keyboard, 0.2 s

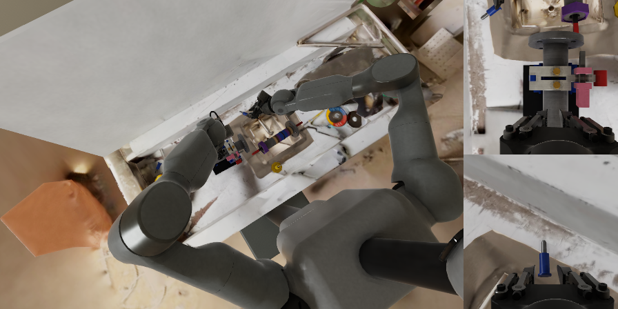R 91 1032 423, -39 90 20, 46 0 89, 35. L -51 889 182, 8 100 4, 48 0 -88, 20. Camera 1069, 0 98 18, 100 0 0

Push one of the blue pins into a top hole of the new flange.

R> a5 f14 w3 x1
